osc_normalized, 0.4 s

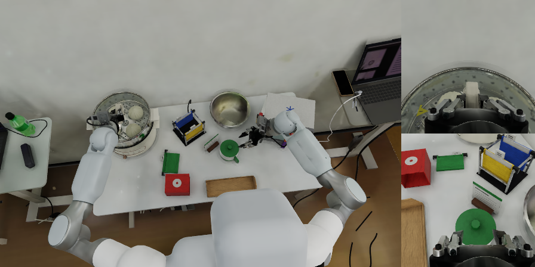R 544 -172 163, 14 55 -82, 97 -25 0, 51. L 738 406 272, 81 2 -58, 3 -100 1, 23. Camera 14 57 1409, 43 -3 -90, -11 -99 -2

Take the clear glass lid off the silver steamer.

[0.000, 0.000, 0.000, 0.000, 0.000, 0.000, -0.10, -0.004, 0.007, 0.221, 0.000, 0.000, 0.000, 1.00]
